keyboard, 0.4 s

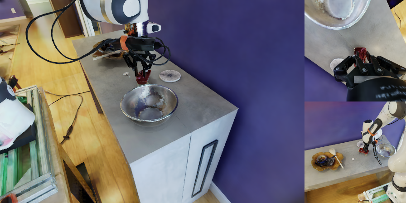R -71 371 632, -3 100 -2, -98 -2 22, 33. Camera 439, -4 64 76, 100 6 0

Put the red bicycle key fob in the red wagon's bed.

> d1 x33
